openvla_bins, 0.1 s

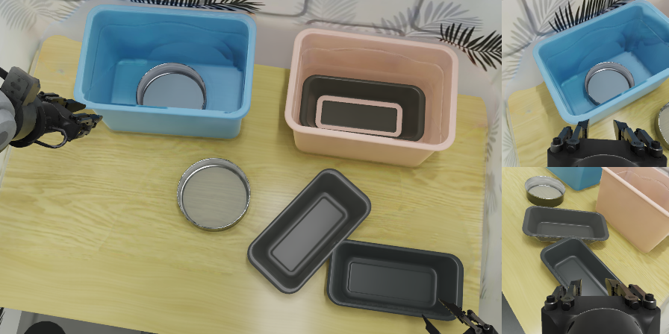R 309 242 1028, -30 -37 88, 73 -68 -3, 39. L -282 -96 1074, 29 -14 95, 82 55 -17, 38. Camera 1226, 0 -30 -96

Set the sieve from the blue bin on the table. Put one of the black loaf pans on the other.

127 129 130 126 129 121 110 129 119 132 123 126 130 110
